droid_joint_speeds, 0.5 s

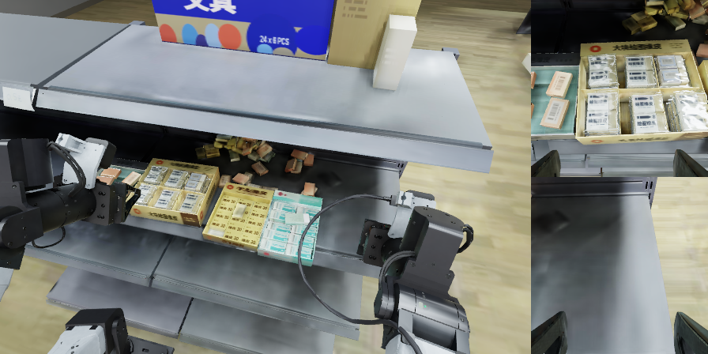R joints -8 42 41 -30 -5 -3, 277 -255 95, 86 -3 -52, -4 -100 0, 70. L joints 15 38 59 -59 12 10, 210 254 147, 80 1 -60, 1 -100 0, 69. Camera -76 -99 557, 68 16 -72, 23 -97 0

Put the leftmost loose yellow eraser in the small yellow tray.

[0.00, 0.00, 0.00, 0.00, 0.00, 0.00, 0.29, 0.00, -0.01, -0.01, 0.01, -0.01, -0.02, 0.29]
